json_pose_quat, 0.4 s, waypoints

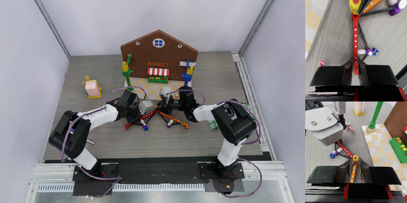R 323 -5 69, 29 90 -32, 95 -31 0, 19. L 271 103 24, 25 -48 -84, -89 -46 0, 12. Camera -162 7 966, 50 1 -87, -1 -100 -2
{"right": {"position": [0.323, -0.005, 0.069], "rotation": [0.344, -0.658, -0.478, -0.470], "gripper": 0.019}, "left": {"position": [0.271, 0.103, 0.024], "rotation": [0.145, 0.821, -0.497, 0.241], "gripper": 0.012}}

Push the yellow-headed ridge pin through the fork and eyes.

{"right": {"position": [0.323, -0.006, 0.065], "rotation": [0.342, -0.661, -0.475, -0.469], "gripper": 0.000}, "left": {"gripper": 0.000}}
